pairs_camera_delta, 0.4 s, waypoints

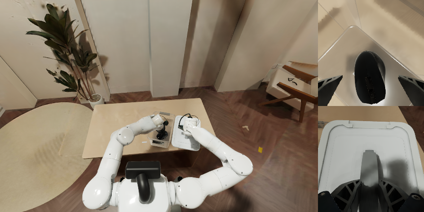R 220 177 1120, 13 21 97, 98 14 -16, 24. L 32 230 1288, 24 46 85, 50 69 -52, 85. Camera 1206, 2 -65 -76

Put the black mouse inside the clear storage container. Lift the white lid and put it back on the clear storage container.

R: position x=-18 y=-5 z=+5 rotation rx=+0.0 ry=-0.1 rz=+0.0 grip=-16 | L: position x=-5 y=-75 z=-86 rotation rx=+0.3 ry=+0.1 rz=-0.1 grip=+1
